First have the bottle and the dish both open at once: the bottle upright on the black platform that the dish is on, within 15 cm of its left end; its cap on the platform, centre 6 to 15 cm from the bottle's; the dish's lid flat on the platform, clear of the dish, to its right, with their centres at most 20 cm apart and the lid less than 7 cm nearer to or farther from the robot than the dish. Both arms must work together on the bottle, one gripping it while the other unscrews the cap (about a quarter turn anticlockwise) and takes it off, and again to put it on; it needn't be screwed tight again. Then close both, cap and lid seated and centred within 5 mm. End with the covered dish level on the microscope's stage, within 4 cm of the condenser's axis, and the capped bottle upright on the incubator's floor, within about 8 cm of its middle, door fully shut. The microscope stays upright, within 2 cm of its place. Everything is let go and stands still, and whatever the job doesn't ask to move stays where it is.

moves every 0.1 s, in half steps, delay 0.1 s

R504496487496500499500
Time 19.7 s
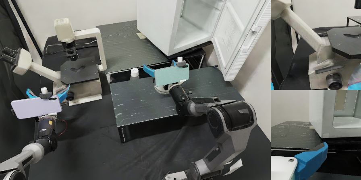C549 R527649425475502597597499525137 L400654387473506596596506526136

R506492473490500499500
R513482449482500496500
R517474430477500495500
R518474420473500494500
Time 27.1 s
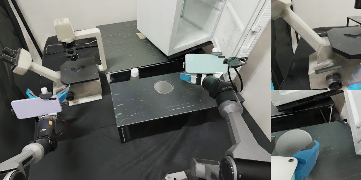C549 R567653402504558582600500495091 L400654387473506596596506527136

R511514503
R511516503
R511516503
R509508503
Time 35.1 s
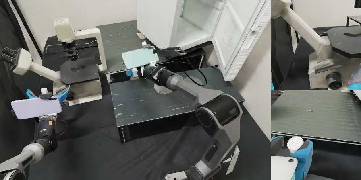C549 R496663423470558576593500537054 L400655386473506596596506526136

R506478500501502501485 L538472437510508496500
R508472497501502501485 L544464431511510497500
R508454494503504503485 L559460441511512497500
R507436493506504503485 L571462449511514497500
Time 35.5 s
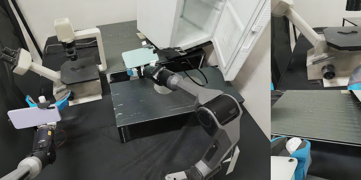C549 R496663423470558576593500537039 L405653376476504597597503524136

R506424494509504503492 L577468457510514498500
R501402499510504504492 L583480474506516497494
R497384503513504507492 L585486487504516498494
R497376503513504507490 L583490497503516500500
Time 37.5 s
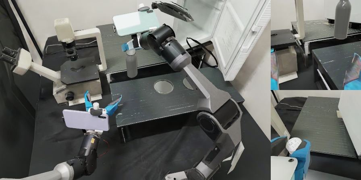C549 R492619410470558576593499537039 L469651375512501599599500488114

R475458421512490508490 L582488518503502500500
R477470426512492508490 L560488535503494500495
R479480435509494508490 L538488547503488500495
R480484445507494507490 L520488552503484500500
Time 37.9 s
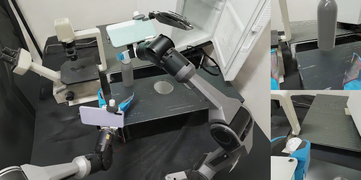C549 R487620397466558574591499542039 L481651379512501599599500488111

R486480462507496507490 L511490541503486500500
R494484480507498507490 L509490534503488500500
R500484494507500507490 L508490530503488500500
R501486501507502507490 L506488528503490500500
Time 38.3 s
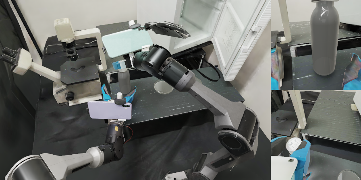C549 R484625390465559572590499544039 L483651386504501600600500496110

R501484501507502507490 L505488524503492500500
R503484503506502506490 L505488515504494501500
R501490501 L505490515504494501500
R501496501 L505490515503494500500
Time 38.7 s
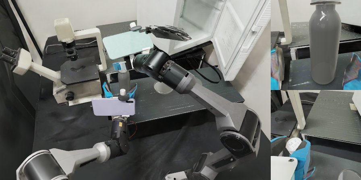C549 R485625390465558574590500543039 L483651390499500600600500501110

R501500501501500501490 L506488517
R501506501 L507488515501494501500
R503506500 L507490513
R501506499 L507492507
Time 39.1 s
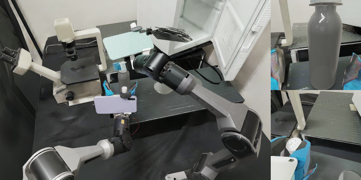C549 R484625390465557574590500543039 L483651393496500600600500504110

R501506499 L507492501
R501506499 L508492500
R501506499 L508490500
R501506499 L508490500
R503506500 L508490500
R503506500 L508490500
R503506500 L508490500
R501506499 L508490500
R501504499 L508490500
R501504499 L506492500
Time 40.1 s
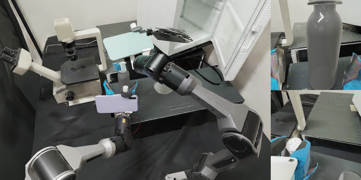C549 R484625390465557574590500543039 L483651393495500600600500505110

R503506500 L503494500
R503504500
R501506499
R501506499 L500498500501500499492
R501504499 L500498500500500500492
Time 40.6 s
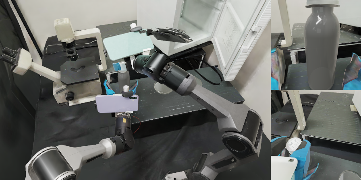C549 R484625390465557574590500543039 L484650393495500600600501505108

R503504500 L501498499500500500485
R503504500 L503498500500500500485
R501506499 L503498500501500499485
R501506499 L500500500501500499485
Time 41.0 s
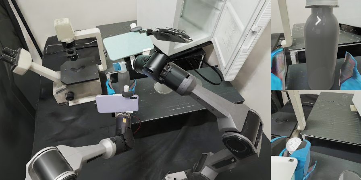C549 R484625390465557574590500543039 L484650393495500600600501505088

R501504499 L500500500500500500485
R501506499 L500500500500502500485
R503506500 L500500500500502500485
R503506500 L499500501499500499485
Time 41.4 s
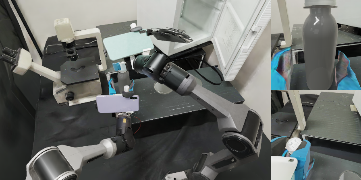C549 R484625390464556574590500543039 L484650393495499600600501505066

R504506498 L496500502500500497485
R506504500 L493500502500500500485
R506506500 L492500500501498499485
R506506500 L492502500500498497492
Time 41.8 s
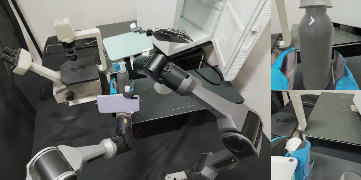C549 R484625390464556574590501543039 L485650393496499600600501504055

R506506500 L492500500500498500492
R506502500499496499490 L493500502500506500492
R506500500499492499490 L494500500500514500490
R504500498500482497490 L500502500500530500490
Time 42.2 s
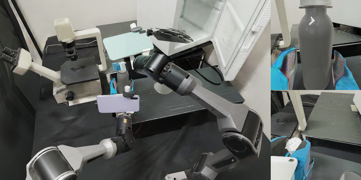C549 R484625390463556574590501544039 L485650393497499600600501503055

R503502497501472496490 L503502500500542500490
R503500494503468494490 L506502497500548497490
R501502493503466494490 L507502496499548499490
R503502491501466496490 L506502494499548499490
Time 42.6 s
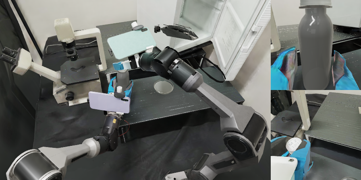C549 R484625390454557568583501555039 L486650394519499598598502481054

R503502491500466497490 L505502491499548499490
R501502490500466497490 L504502490499548499490
R501502490501466496490 L503502489497548500490
R500496492503464497490 L503502489496548499490
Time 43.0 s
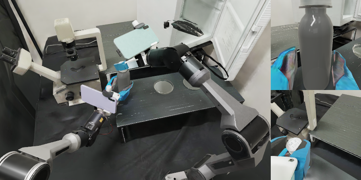C549 R484625390443557559572501569039 L488650393546499589589502454054

R498492493503464497490 L501502490496546499490
R498486493504464498490 L501502490496546499490
R500480492507464501490 L500500489497548497490
R500472492509468503490 L498500490497540497490
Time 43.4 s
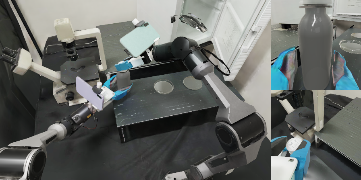C549 R483625389433556548558500581039 L489650393568499573573503432054

R498466490510472504490 L498500490497532497490
R498460493506484503490 L494498494496516499490
R500458497504494501490 L491498497496508499490
R501466499 L489498500
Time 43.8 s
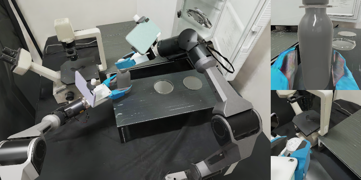C549 R483620389426554541547498588039 L490650392579499561561502421054

R503472497501506501490 L490498502
R503480497499508501490 L490498502
R503478497499510501490 L490498502
R500470497503510503490 L490498502
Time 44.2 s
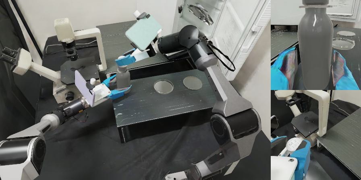C549 R484618389428555543550499586039 L490650391580500560560501420054

R500464497504516504490 L490498502
R501462499506522503490 L490498502
R503466497504518504490 L490498502
R504474498503512503490 L493498502
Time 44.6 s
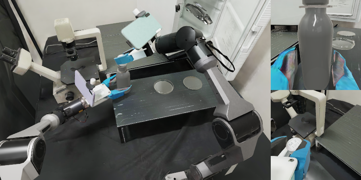C549 R483616389432555549558498582039 L490650391580500560560501420054

R504478498503506503490 L496498502
R501482499 L496498502
R500480497 L496498502
R498478496504500504490 L496498502
